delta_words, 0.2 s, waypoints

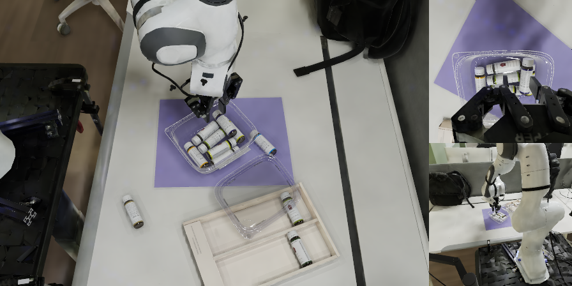R -4 788 569, 0 100 0, 83 0 56, 42. Camera 878, 0 85 53, 100 0 0

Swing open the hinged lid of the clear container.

R left 31 down 23 near 2 tipnear 1 ccw 1 close 1
